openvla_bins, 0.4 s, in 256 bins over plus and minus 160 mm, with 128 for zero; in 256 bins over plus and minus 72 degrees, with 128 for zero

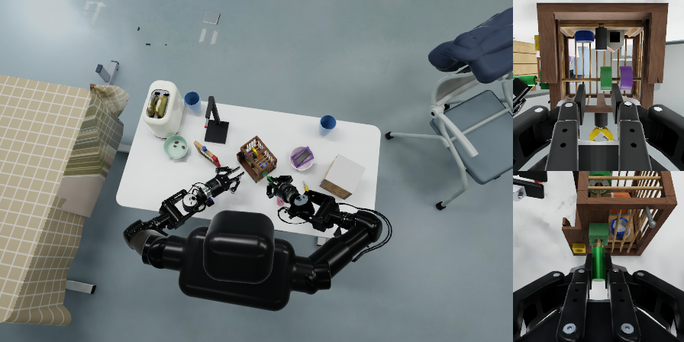R 65 42 1386, -44 -33 83, 78 -60 17, 15. L -75 2 1401, 76 -50 41, -61 -76 23, 29. Camera 1444, -1 -28 -96

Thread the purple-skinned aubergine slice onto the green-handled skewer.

123 121 130 128 128 128 36 128 128 128 128 128 128 87
